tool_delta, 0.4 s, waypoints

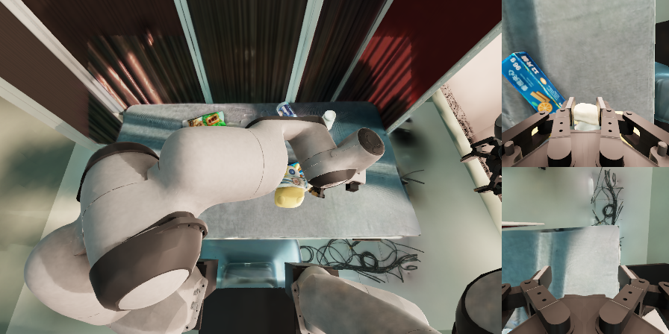R 623 546 207, 3 100 -2, -2 -2 -100, 85. L 213 703 229, -12 99 2, -20 0 -98, 28. Camera 864, -2 92 40, 100 2 0

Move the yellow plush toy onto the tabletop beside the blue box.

R501499500500500500500 L605475506503497516472
